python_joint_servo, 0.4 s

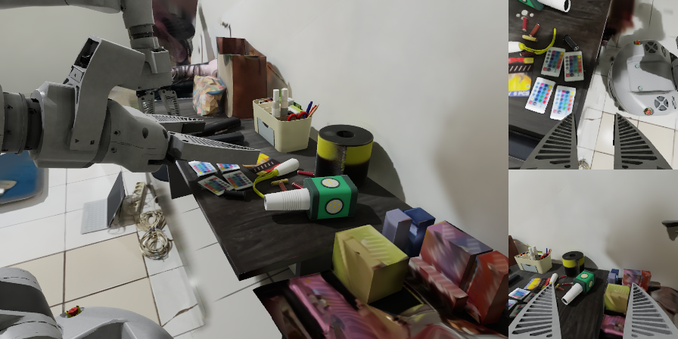R joints -127 4 8 -164 6 -16 6, 344 -259 303, 94 0 -34, -1 -100 -2, 119. L joints 4 59 57 -103 3 33 -77, 479 207 136, -1 -27 -96, -100 5 0, 63. Camera 70 -648 514, 57 67 -48, 76 -65 0
right.servo_j([-2.222, 0.077, 0.139, -2.854, 0.104, -0.288, 0.104])
right.gripper.move(0.119)
left.servo_j([0.071, 1.026, 1.000, -1.800, 0.044, 0.576, -1.352])
left.gripper.move(0.063)

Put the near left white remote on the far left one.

left.servo_j([-0.174, 0.687, 1.328, -1.190, 0.036, 0.259, -1.256])
left.gripper.move(0.062)
